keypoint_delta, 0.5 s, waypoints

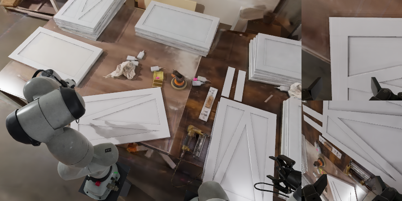R 551 904 135, -25 79 56, -4 57 -82, 88. L -503 1085 533, 3 100 -2, 99 -3 17, 88. Camera 1203, 0 88 47, 100 0 0

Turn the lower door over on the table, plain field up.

R513456536493528480490501465 L482506499492502500492497504
